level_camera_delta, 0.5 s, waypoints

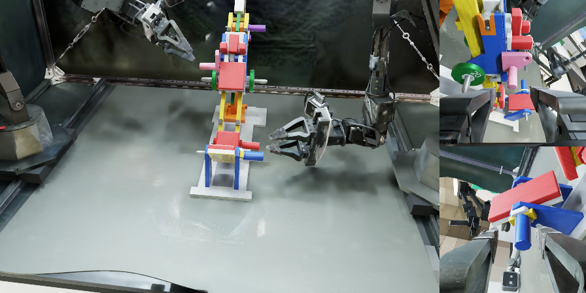R 111 489 737, -100 -1 -10, -3 96 29, 31. L -69 365 922, 80 36 -48, -10 -70 -70, 39. Camera 587, 0 56 83, 100 0 0

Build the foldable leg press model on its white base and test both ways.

R491514477466496495501 L500500500500500500501
